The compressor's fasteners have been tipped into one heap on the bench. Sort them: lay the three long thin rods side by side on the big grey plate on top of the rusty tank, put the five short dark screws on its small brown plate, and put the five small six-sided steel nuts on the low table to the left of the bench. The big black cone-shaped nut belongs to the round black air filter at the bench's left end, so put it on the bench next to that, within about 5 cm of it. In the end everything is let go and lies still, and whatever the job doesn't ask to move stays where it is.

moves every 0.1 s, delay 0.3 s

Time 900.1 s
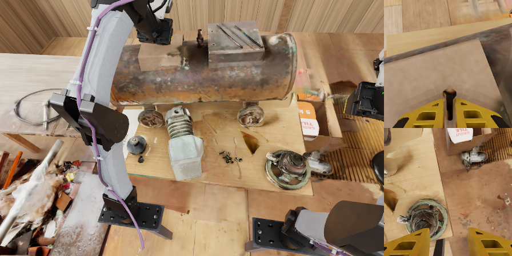C555 R594601330517590541593499465029 L472588402517574565596502472005

L509505512502504497500
L507504511501504497500
L505503508501503498500
L503501505
L502499501
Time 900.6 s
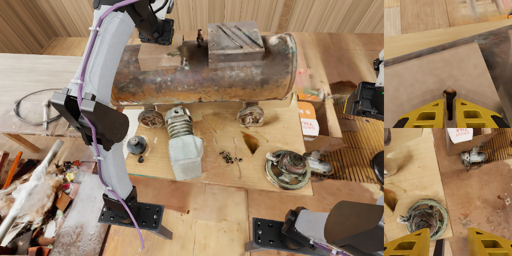C555 R594601330517590541593499465029 L474589403519573566596501471005

hold
hold
hold
L499500499500500500514
L499500499500500500511
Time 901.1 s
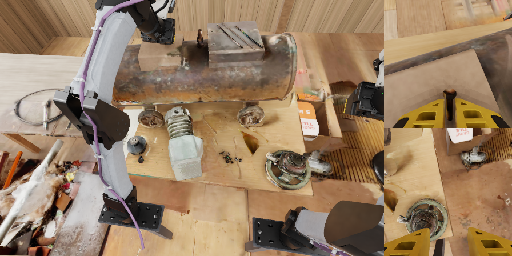C555 R594601330517590541593499465029 L475590405522572566595500468005

L499500499500500500506
L499498499
L499498499
L499498499
L499493497
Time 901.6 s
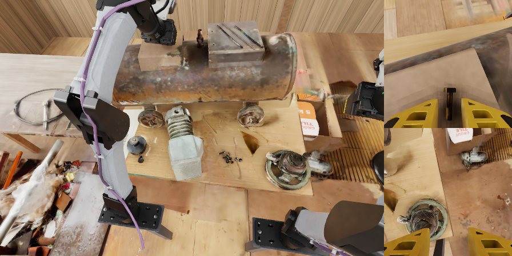C555 R594601330517590541593499465029 L475590405522572565595500468016

L498487495503500499500
L497478491505500499500
L496470486507500498500
L501465474507503498500
L506461462507506499500
L515469453505511501507
L522481449502514503507
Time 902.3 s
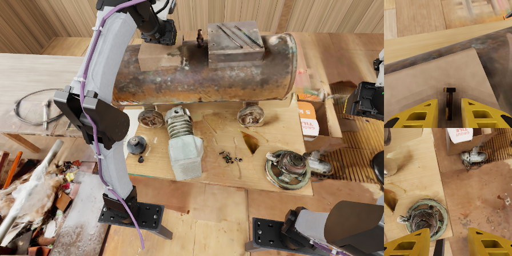C555 R594601330517590541593499465029 L474590405522572566595500468016

L526494448499516504500
L525504451497517505500
L523509452496517506500
L523509453497517506500
L523511454498517506500
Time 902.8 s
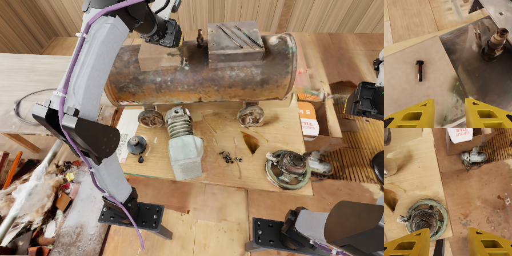C555 R594601330517590541593499465029 L480583391530570565590503456022

L522513456498517505500
L522514459498517505500
L523514465499517504500
L524516467500517503500
L523518468500516503500
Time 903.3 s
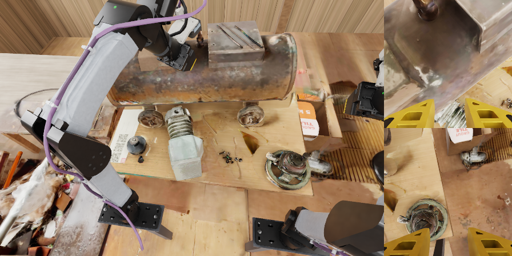C555 R594601330517590541593499465029 L490592375535577553578507438022

L523518470501516503500
L524517472501516502500
L523518473501516502500
L523520474501516502500
L523520475501516502500
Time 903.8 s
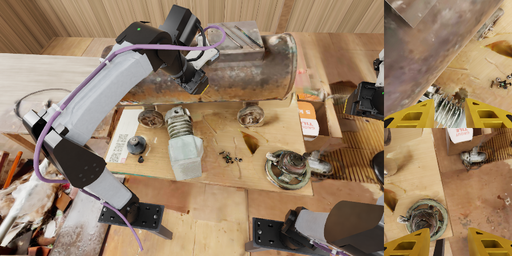C555 R594601330517590541593499465029 L499605364538583540563508423022

L524520475501516502500
L525520476500516502500
L525524477499516503500
L526528478499516503500
L526535479497516505500
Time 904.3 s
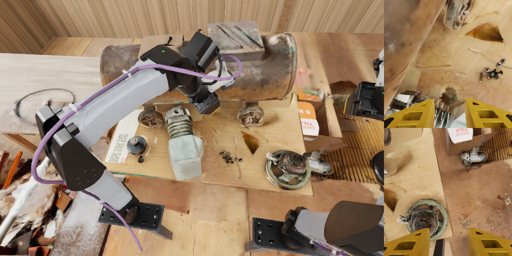C555 R594601330517590541593499465029 L507617356540586531548509413022

L527539479497516506500
L527538479497516506500
L526537478497515506500
L525537478497515505500
L524538478496515506500
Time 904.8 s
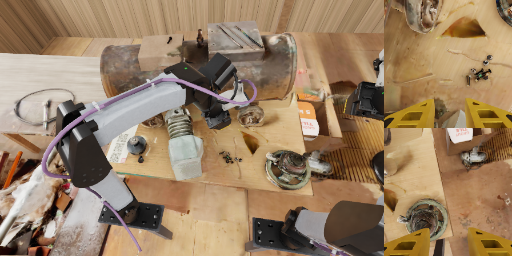C555 R594601330517590541593499465029 L517630348540589521527510404022

L522539478496514506500
L520537479497513505500
L517533481497512505500
L513528483497510504500
L509520486497507503500
